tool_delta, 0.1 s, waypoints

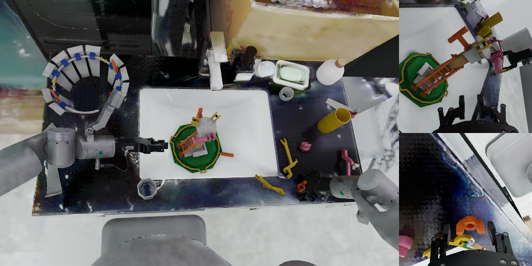R 443 858 128, -22 96 16, -55 1 -84, 59. L 12 817 228, 92 35 17, 38 -80 -47, 20. Camera 881, 14 94 31, 99 -15 0

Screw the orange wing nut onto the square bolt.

R503502501499501500443 L500500500500500500501
